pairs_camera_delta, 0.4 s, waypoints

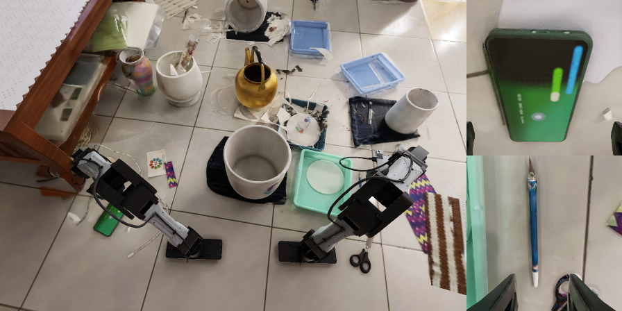R 517 113 932, 8 34 94, 98 13 -13, 38. L -451 171 947, -8 69 72, 92 32 -20, 97. Camera 971, -2 -47 -88

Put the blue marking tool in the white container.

R: position x=-9 y=+6 z=+7 rotation rx=+0.3 ry=-2.3 rz=+0.1 grip=+1 | L: position x=-7 y=+9 z=-7 rotation rx=-3.3 ry=-0.9 rz=+2.2 grip=+1
